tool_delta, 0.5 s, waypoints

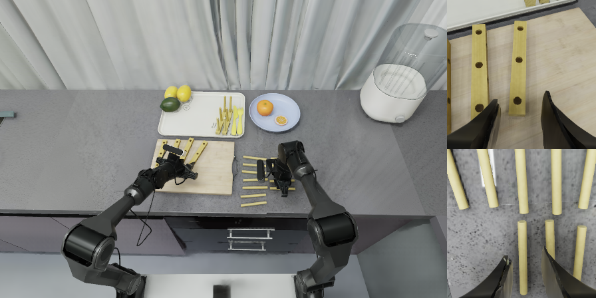R 178 894 449, 0 100 3, 4 -3 100, 24. L -157 876 520, 32 69 64, 89 0 -45, 34. Camera 942, -2 83 56, 100 3 0

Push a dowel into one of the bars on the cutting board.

R501504512499500501499 L502504509498504500499
